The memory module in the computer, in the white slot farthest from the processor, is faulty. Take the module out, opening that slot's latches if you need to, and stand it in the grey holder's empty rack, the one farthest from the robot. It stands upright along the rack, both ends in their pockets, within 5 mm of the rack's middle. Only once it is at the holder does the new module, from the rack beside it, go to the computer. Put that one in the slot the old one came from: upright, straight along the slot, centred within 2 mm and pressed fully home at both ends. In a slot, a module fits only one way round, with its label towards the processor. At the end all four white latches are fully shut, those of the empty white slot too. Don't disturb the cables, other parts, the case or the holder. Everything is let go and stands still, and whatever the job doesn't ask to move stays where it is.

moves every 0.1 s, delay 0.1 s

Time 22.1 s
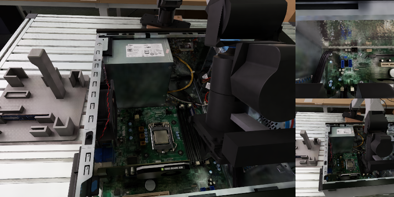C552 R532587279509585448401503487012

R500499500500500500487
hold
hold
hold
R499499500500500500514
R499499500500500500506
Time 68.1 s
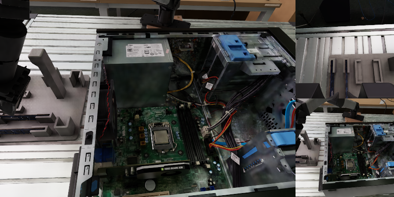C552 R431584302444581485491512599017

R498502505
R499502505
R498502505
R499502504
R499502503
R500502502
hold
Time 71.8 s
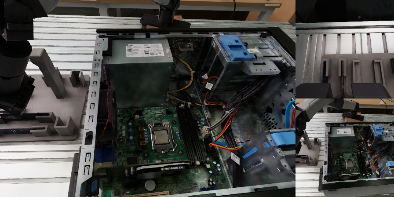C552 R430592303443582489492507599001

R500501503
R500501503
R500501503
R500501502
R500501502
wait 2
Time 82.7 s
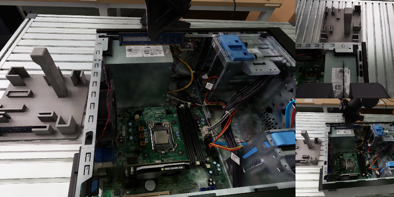C552 R504552327443582490486503599001

R500510499503500500499
R500508498
R500508498
R500507498
R500506498
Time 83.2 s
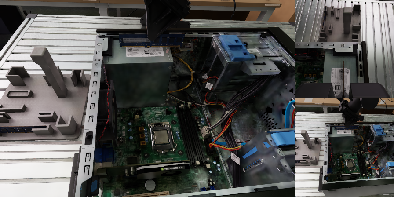C552 R504553327443582491486502599001

R500503499
R500503499
R500503499
R500502499
R500502499
R500502499
R501502499501500499514
R501502499501500499506
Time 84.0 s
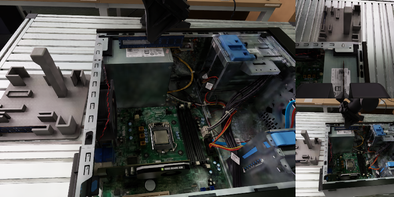C552 R504553327442581491486501599002

R501502500501500499505
R501497500
R501494501498500499505
R501494501
R501494501
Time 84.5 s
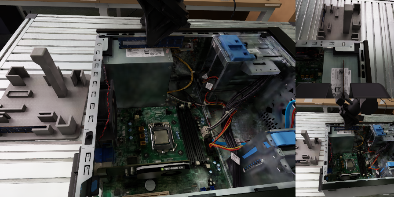C552 R504556327442582493486498599003

R501494501
R500494501498500500511
R500494501498500500511
R500494501498500500506
R499495501
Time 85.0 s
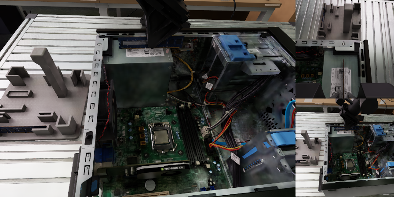C552 R504555327443582493486499599015

R499498500
hold
hold
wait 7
R500495500500500500506
R500489501499500500506
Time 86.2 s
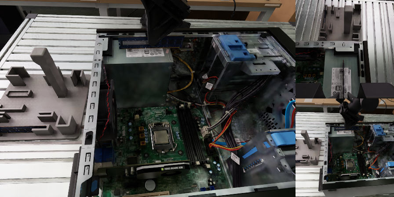C552 R504554327443582491486501599016

R500484501498500500500
R500481502498500500500
R501479504498500499500
R500478505
R501484506
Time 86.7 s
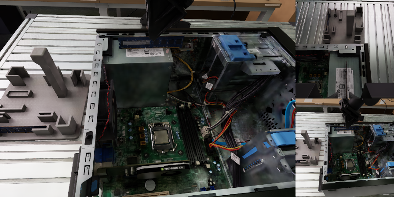C552 R505548325443581487486506599021

R501491507
R501497508
R500498507
R500498506
R500498505
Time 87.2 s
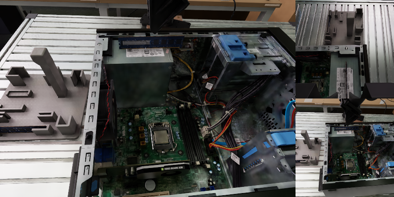C552 R505546325444582487486506599021

R500498504
R500497502
R500497501
R500498500
hold
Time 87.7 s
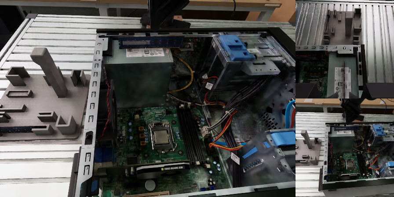C552 R505545326444582488486505599021

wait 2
R502500501502493498500
R503500502506486495500
R504500503508480492500
R503501502509476491500
R503499499507474491500
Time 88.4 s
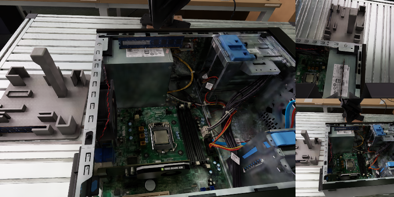C552 R506545329451586487472498596021

R503497498506473491500
R503496496504472492500
R502495496503471493500
R502494495502470493500
R501494495502470494500
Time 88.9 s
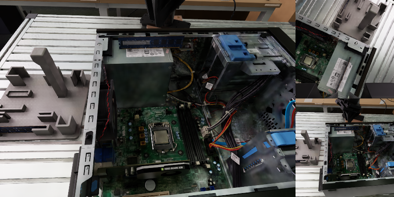C552 R506544330466592482442495581021

R499494493501470495500
R498494493500470495500
R498494492499469496500
R497493492498469497500
R496493492497469498500
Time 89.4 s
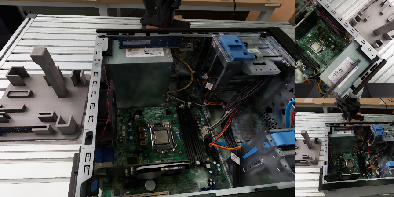C552 R505543330480595476419498559021

R496493492496469499500
R494493493496469500500
R494494494497469501500
R493496495497470501500
R493497496498470502500
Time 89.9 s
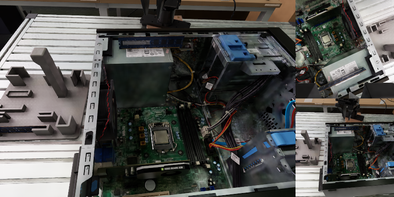C552 R503541329493595470403501526021

R492498497498470503500
R492499498498469504500
R493500499499469504500
R492502501500470504500
R493505502501470504500
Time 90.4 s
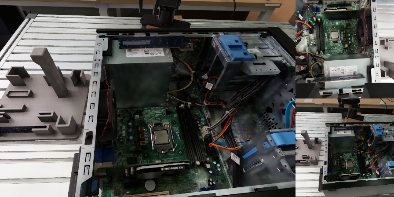C552 R500540329503595468401498486021

R493507504502470504500
R494508505502470504500
R494508506503470503500
R495508505502470503500
R495508505502470503500
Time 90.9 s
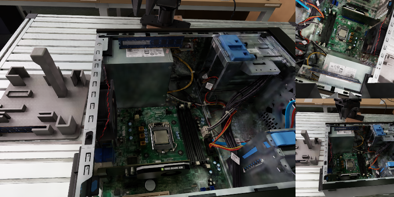C552 R497541329510595471413494452021

R496509504501470503500
R497509504501470503500
R497508503500470502500
R498507502499470502500
R499507502499470502500
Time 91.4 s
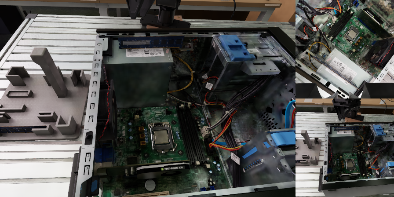C552 R495542328517595474436490424021

R500507502499470502500
R501507501498470502500
R502507500497470501500
R503508500496470501500
R503507500496470501500
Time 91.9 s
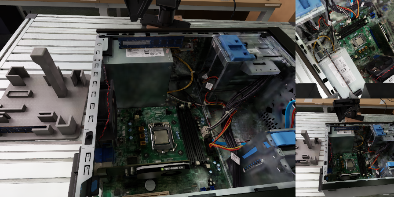C552 R495543327523594477467485407021

R504506499495470501500
R505505498494470501500
R506505499494471501500
R507505499494471501500
R506505500496479500500
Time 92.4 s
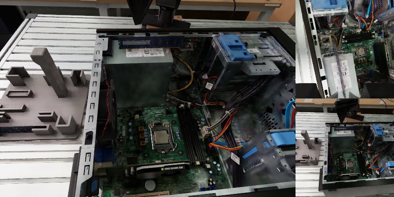C552 R497543325530593478502477403021

R504505501498487500500
R503505502500493499500
R501505503501497499500
R501505503
R500505503
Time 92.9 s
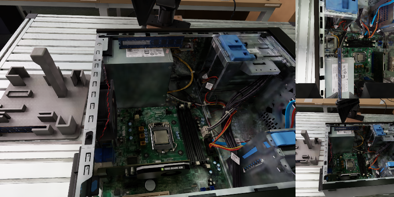C552 R498543324532592479513473404021

R500505503
R500503502
R500502501
hold
hold
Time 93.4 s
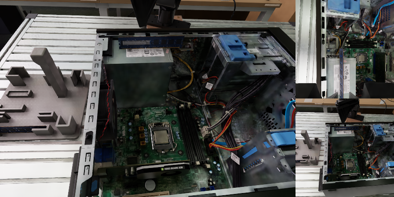C552 R498545325533592480513475404021

R499506499502500500500
R499512498504500500500
R499516497506500501500
R499520497508500501500
R498521496508500501500
R497522496508501501500
R498519496507501501500
R499517496506501502500
R500518496507500502500
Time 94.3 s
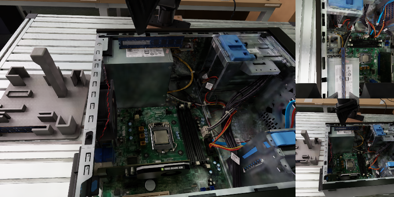C552 R497549324533593485512480403021

R500519495507500502500
R499518495507501501500
R498515496506501501500
R498511496504501501500
R499508497503501502500
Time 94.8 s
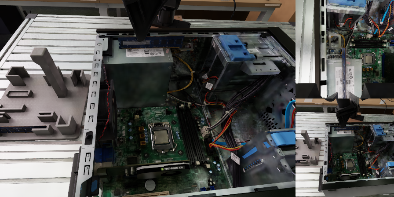C552 R498552324533594488513483402021

R499508496503501502500
R499508496503501502500
R499507496503500501500
R498504496
R498500497
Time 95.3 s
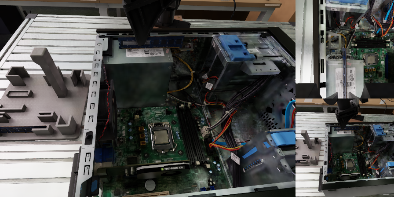C552 R497555323532594492512487402021

R499497499
R500497500
R501497500
R501497501
R501498501
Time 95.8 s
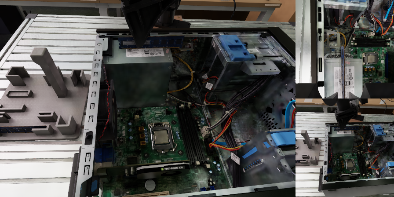C552 R497554323532594492512487402021

hold
R501499501499500500479
R501499500499500500479
R501499500499500500492
hold
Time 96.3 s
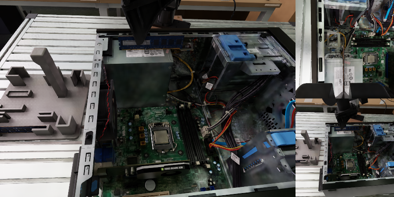C552 R497554323532594492512487402001

hold
hold
hold
hold
hold
hold
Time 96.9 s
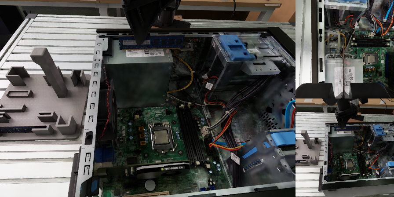C552 R497554323532594491513487402001

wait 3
R500493501498500500499
R500486502495500499499
R500479503492500499499
R500476504491500498499
R500484502493499499499
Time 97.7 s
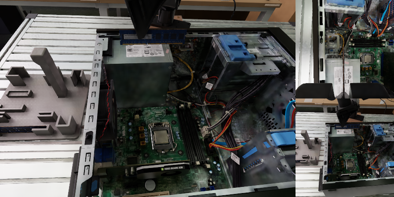C552 R498548324532594485512480403001

R498493501497499499499
R497501499
R497504499
R497504499
R497504499
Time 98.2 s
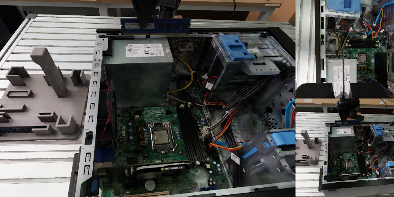C552 R499545324532593482513477404001

R497504499
R498504499
R499504499
R499504499
R500502500
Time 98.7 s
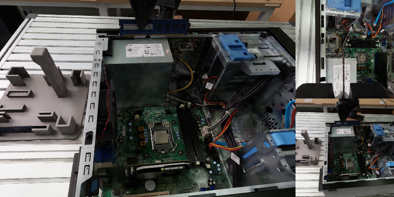C552 R498546324532593482513477404001

hold
hold
hold
hold
hold
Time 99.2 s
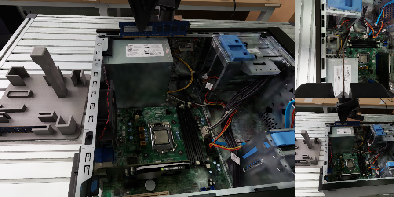C552 R498547324533593483513478403001

hold
R503496495501509500499
R507494491502517499499
R510493488503523499499
R514494486504526498499
R514495486504529498499
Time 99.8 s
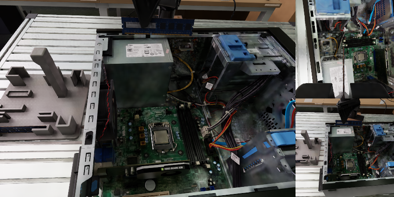C552 R501544322531593480497479402001

R513495486504531498499
R513496486504532498499
R513496485503532497499
R513499484502532497499
R513501485502532496499
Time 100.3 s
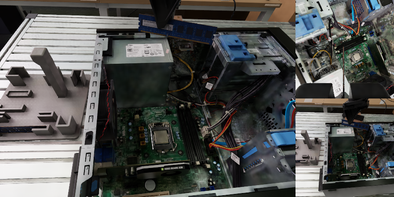C552 R507541318527593474464485408001

R513504483502532496499
R513505482501532496499
R514507480501532496499
R514508480500532496499
R515508478499532496499
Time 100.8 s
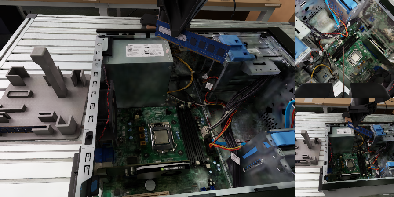C552 R513543314522593470436490423001

R516508478499532496499
R517508477498532495499
R518507476497531494499
R519507476496531494499
R520507475496531493499
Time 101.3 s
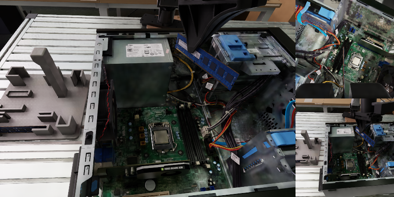C552 R521547309516592464412496453001

R522511473496531493499
R524516473497531493499
R518528478501525495499
R512538483505518498499
R505538487506512500499
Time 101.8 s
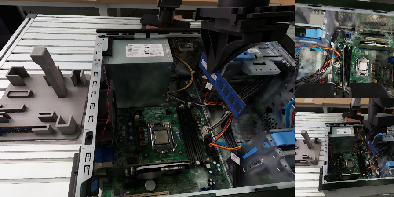C552 R529553303511591461402503479001

R502542491508508501499
R502539494507505502499
R502536495507503502499
R502527496504502502499
R502525496503502502499
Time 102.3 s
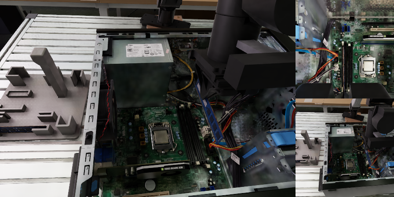C552 R529568301509595471401505487001

R502521496
R502522497
R502522499
R503520499
R503517497
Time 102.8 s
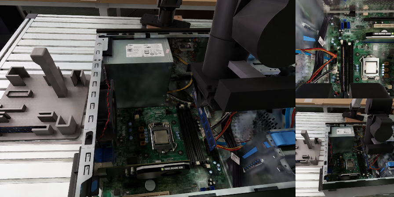C552 R529574301508596473401505487001

R503516497
R502516498
R502517498
R502514499
R502510498
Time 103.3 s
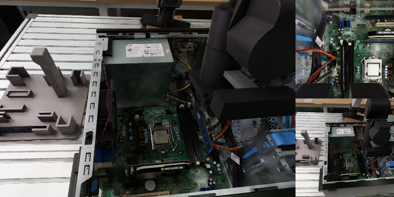C552 R529578301508596473401505487001

R502508498
R502507499
R502507500
R502507500
R502506501
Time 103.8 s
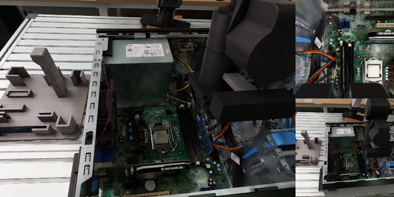C552 R529579301507596472401504488001

R502504500
R501503500
hold
hold
hold
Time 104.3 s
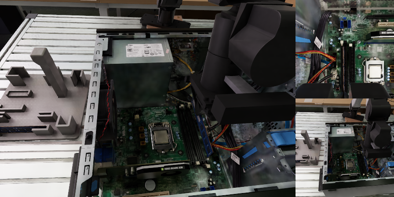C552 R530580300506596472401503488001

hold
R500504501
R501507501501499499499
R501509501
R501509500
R501508499
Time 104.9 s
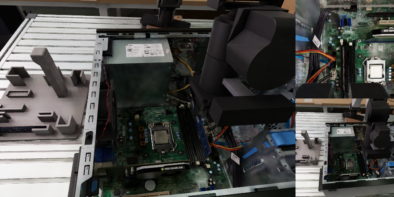C552 R530581301506596473401503488001

R501508499
R502508498500499498499
R502507499
R502505499
R502503499
